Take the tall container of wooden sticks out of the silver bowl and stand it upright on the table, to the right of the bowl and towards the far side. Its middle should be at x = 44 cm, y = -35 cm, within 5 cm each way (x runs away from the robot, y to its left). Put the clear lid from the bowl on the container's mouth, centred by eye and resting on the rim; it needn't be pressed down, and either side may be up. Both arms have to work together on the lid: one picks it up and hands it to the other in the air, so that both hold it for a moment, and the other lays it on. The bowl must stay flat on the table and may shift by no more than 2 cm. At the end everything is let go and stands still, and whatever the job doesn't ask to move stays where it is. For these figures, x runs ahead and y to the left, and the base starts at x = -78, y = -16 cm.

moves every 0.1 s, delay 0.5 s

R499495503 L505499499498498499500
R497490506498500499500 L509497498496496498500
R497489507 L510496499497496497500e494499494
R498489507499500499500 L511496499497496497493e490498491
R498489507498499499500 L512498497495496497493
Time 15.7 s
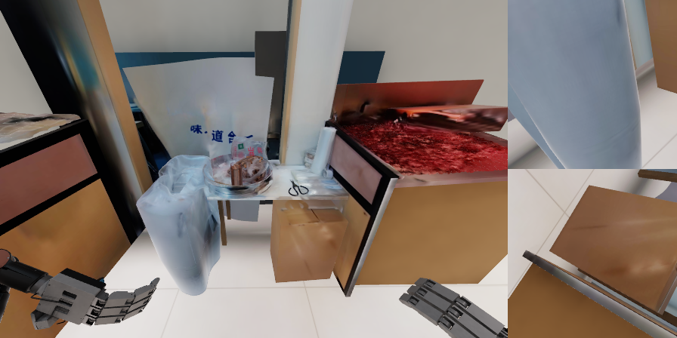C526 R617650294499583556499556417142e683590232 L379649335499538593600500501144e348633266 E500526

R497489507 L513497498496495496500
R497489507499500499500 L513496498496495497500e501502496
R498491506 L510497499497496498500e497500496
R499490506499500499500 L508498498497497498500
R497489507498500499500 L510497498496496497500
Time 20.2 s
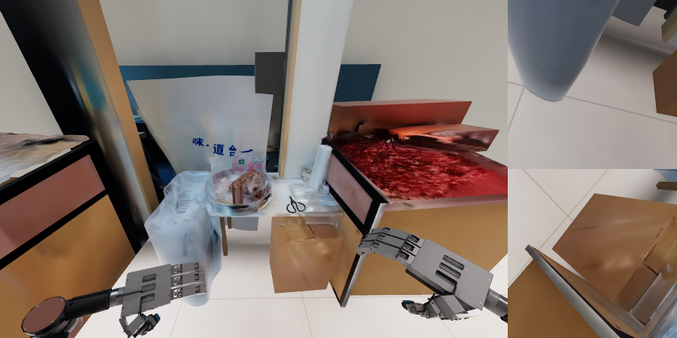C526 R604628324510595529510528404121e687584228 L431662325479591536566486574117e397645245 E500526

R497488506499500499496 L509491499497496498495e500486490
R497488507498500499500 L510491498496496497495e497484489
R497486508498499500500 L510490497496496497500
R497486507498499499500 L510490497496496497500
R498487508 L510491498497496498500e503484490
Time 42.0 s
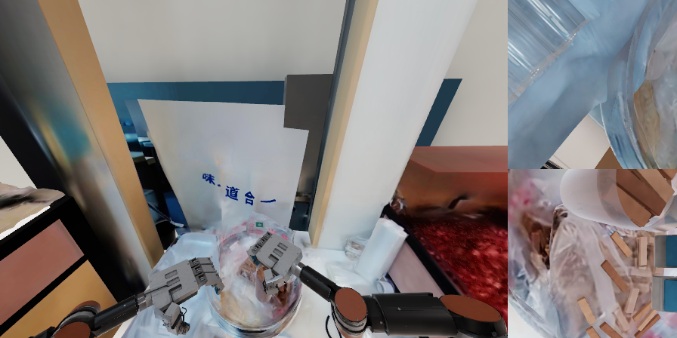C525 R511651343514599510522507403051e620615295 L450661321492600503538500593100e344626258 E500526

R502487501e500504498
R500487499
R500488500
R501488500
R502487500e498503499
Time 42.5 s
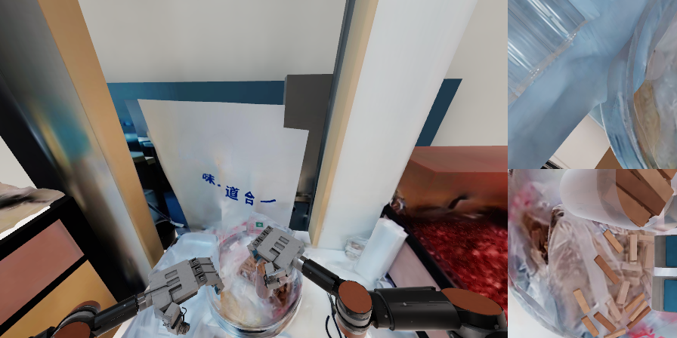C525 R512644344514598510522507403051e620612297 L450661321492600503538500593100e344626258 E500526

R501487501e497505497
R499491499
R500496500
hold
hold
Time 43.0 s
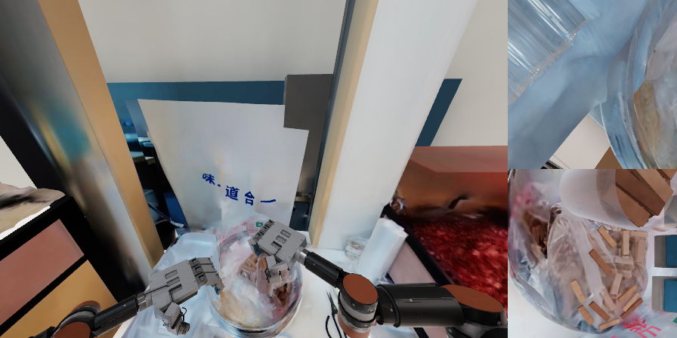C525 R513637344514598510522507403051e620611298 L450661321492600503538500593100e344626258 E500526

hold
R506501509501504500500e500501500
R524501532501514500500e501503498
R548502557500525500500e502505497
R569504569500533500500e503505496
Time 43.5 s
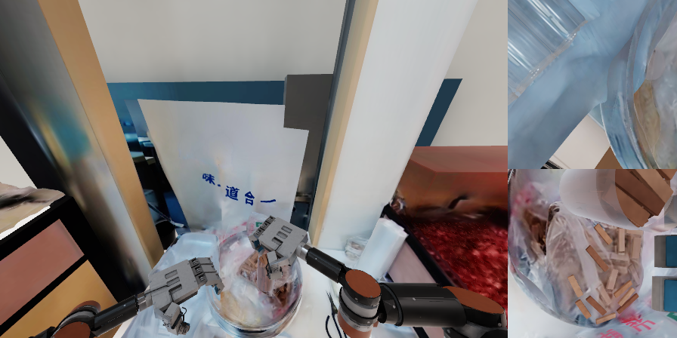C525 R513634344514599510522506403051e620612297 L450661321492600503538500593100e344626258 E500526

R586506567500538500500e504506495
R595508555500539500500e504507495
R591509539499535500500e504506495
R574508523499528500500e503505496
R544506510500517500500e502504497
R515503503500505500500e501502498
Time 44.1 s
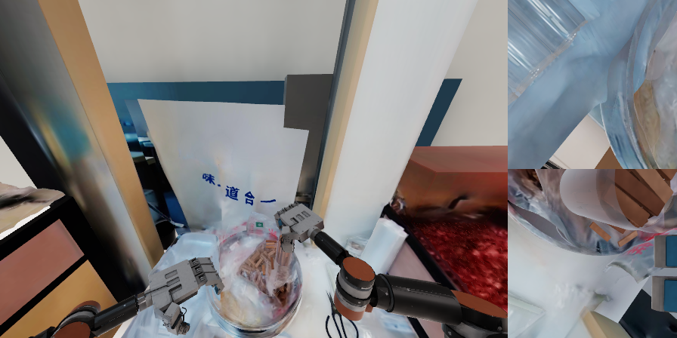C525 R544636374517599502470507405051e621614296 L450661321492600503538500593100e344626258 E500526

R502501500
hold
hold
hold
R500506501 L501501502501499500500
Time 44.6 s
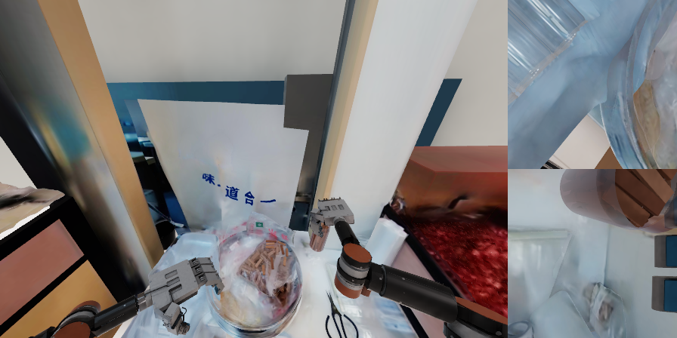C525 R577639386516598494433507426051e622616294 L451661321492600503538500593100e345626258 E500526

R500512503 L502501504
R501514503 L502501504500498501500
R501514502 L502501504
R501508501e498502496 L502498502501499501500e505502498
R500510501 L501500502
R500513502 L501499503
R501513502 L501499503500499501500
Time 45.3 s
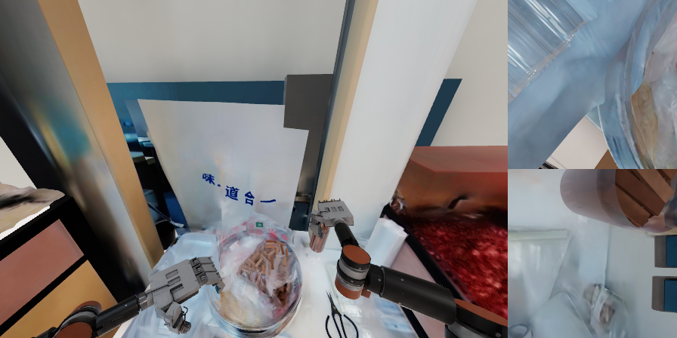C525 R576643387516599495433507426051e622617293 L451662322491599504536500593100e346627258 E500526

R501513502 L501500503e507507495
R500513502 L502500502501499500500
R500513502 L502499502
R500513502 L501499502500499500500
R501512502 L501500503
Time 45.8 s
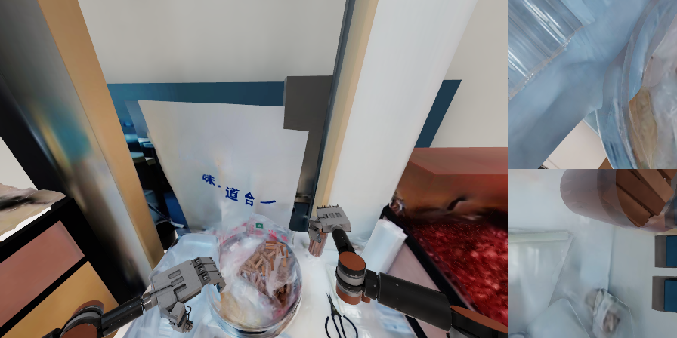C526 R575653387516599494433507426051e620621290 L451665323489599504535500594100e348631256 E500526

R501512502 L502500504501498501500
R500513502 L503500505501497502500
R500513502 L503500505501497502500
R501512502 L503498506
R500513502 L503499506501498501500
